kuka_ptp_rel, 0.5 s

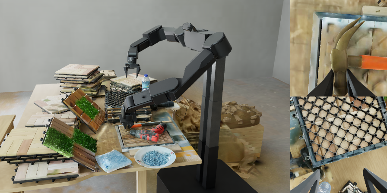R joints -54 80 75 -96 -63 42 39, 342 -378 249, 19 37 -91, 88 -47 0, 72. L joints 54 -7 -65 32 12 -61 -21, 510 44 51, -1 -38 -92, -100 4 0, 21. Camera 984 1687 878, -32 -88 -34, -94 34 0

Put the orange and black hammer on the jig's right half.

R: GRIP(72.4)
L: PTP_REL {A1 -0.08, A2 -0.15, A3 0.17, A4 0.36, A5 0.24, A6 -0.01, A7 -0.50}
L: GRIP(0.0)
